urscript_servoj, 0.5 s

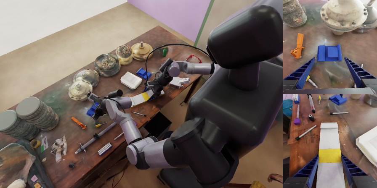R joints -29 -32 36 -87 -64 49 -133, 396 -30 15, 26 66 -70, 93 -36 0, 70. L joints -31 20 -14 -79 -6 61 45, 553 271 48, 67 22 -71, 31 -95 -1, 103. Camera 49 386 910, 37 -39 -85, -72 -69 0
servoj([-0.5116, -0.5671, 0.6351, -1.5138, -1.1189, 0.8599, -2.3286]) # right
rq_move(83) # right
servoj([-0.5403, 0.3407, -0.2410, -1.3778, -0.0982, 1.0716, 0.7872]) # left
rq_move(0) # left

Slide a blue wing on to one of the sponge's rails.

rq_move(186) # right
servoj([-0.6162, 0.3287, -0.2365, -1.1923, -0.0885, 0.9720, 0.7754]) # left
